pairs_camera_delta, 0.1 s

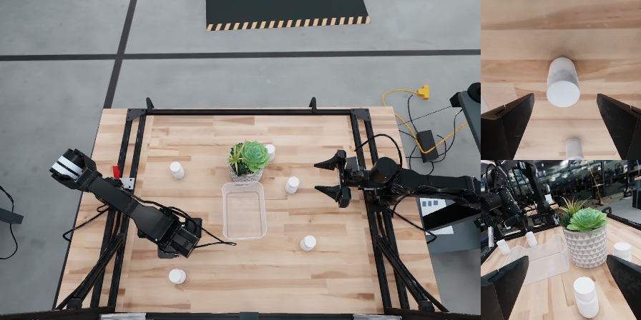R 245 52 935, -99 -5 14, 13 -78 61, 80. L -207 217 949, 0 23 97, -100 -2 0, 63. Camera 1045, -1 -42 -91

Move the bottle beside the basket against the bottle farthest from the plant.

R: position x=+0 y=+0 z=+0 | L: position x=+0 y=+4 z=+21 rotation rx=-0.5 ry=+0.5 rz=-0.1 grip=-1
